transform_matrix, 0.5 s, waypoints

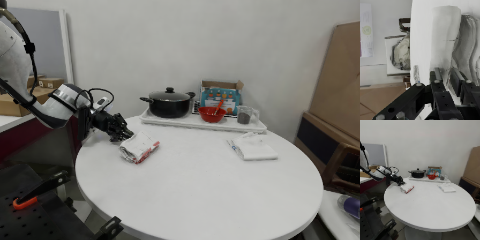R 508 214 52, 18 -95 -25, -5 24 -97, 16. Camera 58 -349 387, 76 56 -34, 61 -79 6
matrix: -0.982 -0.045 0.181 0.508 -0.186 0.243 -0.952 0.214 -0.001 -0.969 -0.247 0.052; gripper: 0.016

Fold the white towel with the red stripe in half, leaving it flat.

matrix: -0.985 -0.028 0.168 0.503 -0.169 0.286 -0.943 0.238 -0.021 -0.958 -0.286 0.066
